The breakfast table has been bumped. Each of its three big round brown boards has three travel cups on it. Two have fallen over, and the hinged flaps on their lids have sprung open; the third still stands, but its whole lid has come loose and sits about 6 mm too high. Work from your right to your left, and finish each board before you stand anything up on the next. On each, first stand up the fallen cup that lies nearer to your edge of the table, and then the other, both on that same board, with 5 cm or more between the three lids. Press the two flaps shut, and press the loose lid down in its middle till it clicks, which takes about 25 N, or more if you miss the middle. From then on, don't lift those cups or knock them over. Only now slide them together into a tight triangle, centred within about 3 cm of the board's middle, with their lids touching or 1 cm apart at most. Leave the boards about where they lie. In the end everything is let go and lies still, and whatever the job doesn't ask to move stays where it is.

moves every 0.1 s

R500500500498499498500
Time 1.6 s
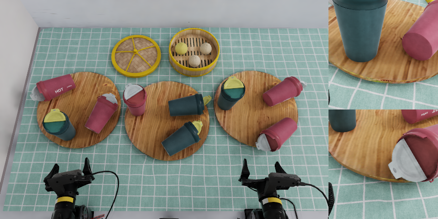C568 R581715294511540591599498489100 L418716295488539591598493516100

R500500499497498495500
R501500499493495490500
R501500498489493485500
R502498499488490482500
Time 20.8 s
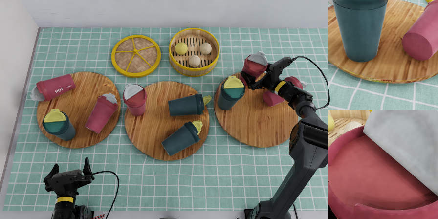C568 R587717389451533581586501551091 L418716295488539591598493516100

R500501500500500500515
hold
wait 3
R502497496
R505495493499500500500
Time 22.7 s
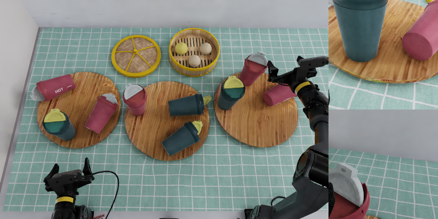C568 R607688378494530595599493508099 L418716295488539591598493516100

R536485494499526499500
R536489491497526500500
R535494487495526501500
R534498484493525502500
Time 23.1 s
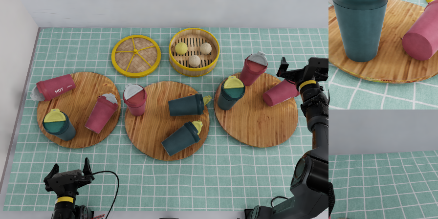C568 R619686376521534592598494480099 L418716295488539591598493516100

R532502481492524504500
R530504480491523505500
R527504480490522506500
R524504480490521507500
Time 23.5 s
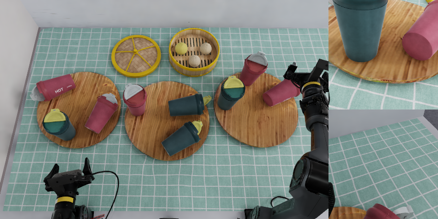C568 R628691369541547579590496456099 L418716295488539591598493516100

R519507480489519509500
R515511479488518511500
R510515480488517512500
R507519481487515513500
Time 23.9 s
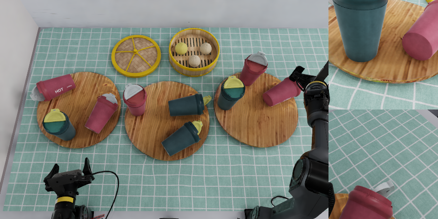C568 R632694363548559565580501440099 L418716295488539591598493516100

R502522483486514515500
R498522485486512516500
R494521487486511518500
R492521489487510518500
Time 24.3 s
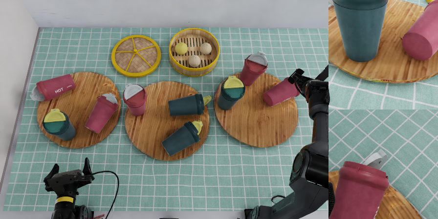C568 R631703358542578546569506428099 L418716295488539591598493516100

R490519492488509520500
R490518494489508521500
R489516499490507522500
R488514503491506522500
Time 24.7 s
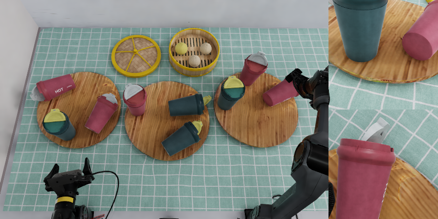C568 R627709358525591534559514420099 L418716295488539591598493516100

R490511507494504521500
R492508509496503519500
R495505509498502516500
R498502505499501510500
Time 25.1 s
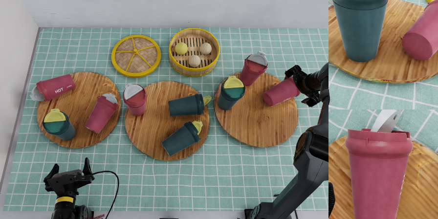C568 R624713362507595530552522418099 L418716295488539591598493516100

R500500504499501507500
R502499505500501506500
R503499506500501506500
R503500506501501506500
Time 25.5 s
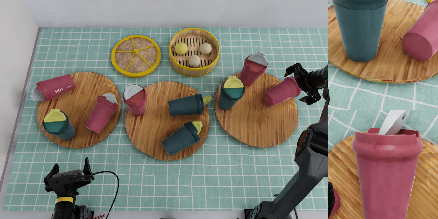C568 R624714365500595531549527417099 L418716295488539591598493516100

R503500505501501506500
R503500504500500505500
R502499501500500503500
R502498499
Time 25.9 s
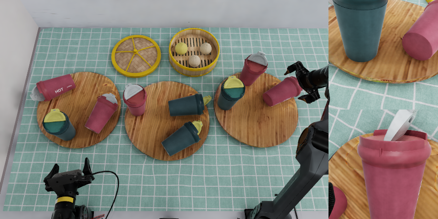C568 R624714366495595532546531417099 L418716295488539591598493516100

R502497498
R502497497
R503498497
R503498497
R502498498
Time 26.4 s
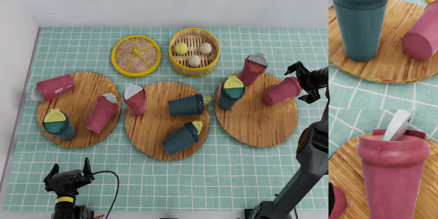C568 R624714366495595532546531417099 L418716295488539591598493516100

R501498499
R501498499
hold
hold
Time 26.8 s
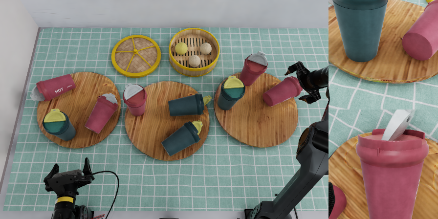C568 R625714366495595532546531417099 L418716295488539591598493516100

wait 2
R500503501499500500500
R499508501498500500500
R497519503496500501500
R495529504494499502500
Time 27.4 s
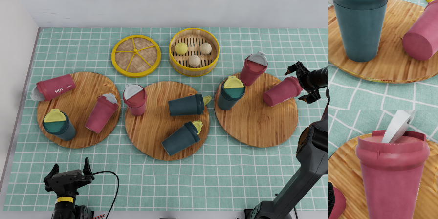C568 R625716367494595531546530417099 L418716295488539591598493516100

R495525503494499502500
R494524502495500502500
R494521503496500501500
R495521504496500501500
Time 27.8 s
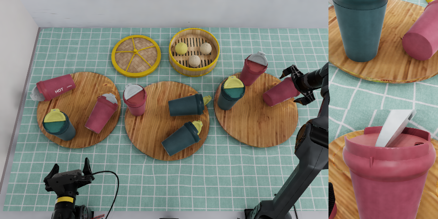C568 R623723367491596526547527416099 L418716295488539591598493516100

R497519504497501500500
R497516504
R497514503498501500500
R498513504
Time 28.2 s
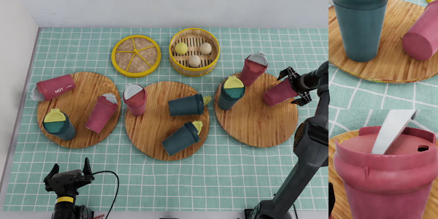C568 R623728368490597523547525415099 L418716295488539591598493516100

R498513504
R499512505499501500500
R498511505
R498508504
